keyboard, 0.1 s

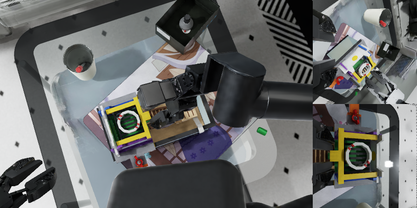R -12 989 188, -47 87 -16, -33 0 94, 22. L -262 918 47, 56 58 59, 83 -38 -41, 33. Camera 1174, 0 98 21, 100 0 0

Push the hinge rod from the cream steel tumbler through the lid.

R> x22 L> d3 f4 w15 i1 j2 z2
